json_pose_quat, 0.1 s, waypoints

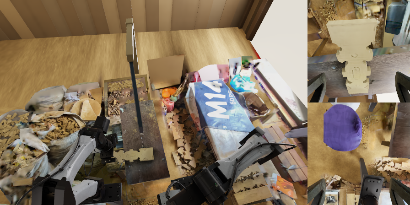R -78 -87 200, -4 23 -97, 99 17 0, 81. L 174 186 72, 2 -26 -97, 100 -2 3, 91. Camera -127 2 916, 57 -4 -82, -9 -100 -2
{"right": {"position": [-0.078, -0.087, 0.200], "rotation": [0.091, -0.641, -0.758, -0.076], "gripper": 0.081}, "left": {"position": [0.174, 0.186, 0.072], "rotation": [0.100, 0.708, 0.695, -0.082], "gripper": 0.091}}

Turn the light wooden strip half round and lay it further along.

{"right": {"position": [-0.078, -0.086, 0.201], "rotation": [0.088, -0.643, -0.757, -0.075], "gripper": 0.082}, "left": {"position": [0.166, 0.186, 0.072], "rotation": [0.091, 0.707, 0.696, -0.092], "gripper": 0.090}}
